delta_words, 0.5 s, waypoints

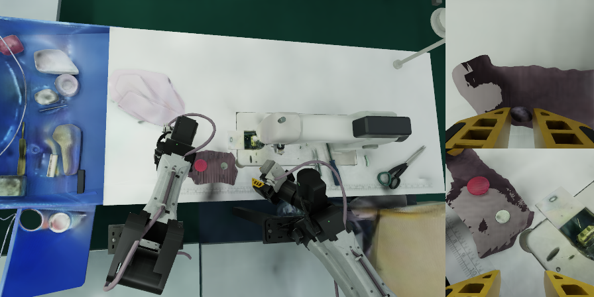R 293 855 31, -56 70 44, 61 0 79, 33. L 39 910 70, 0 100 0, 100 0 2, 15. Camera 936, 21 97 12, 98 -21 0

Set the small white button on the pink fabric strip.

R tipaway 0 close 1 L left 1 down 7 near 3 tipnear 1 close 15
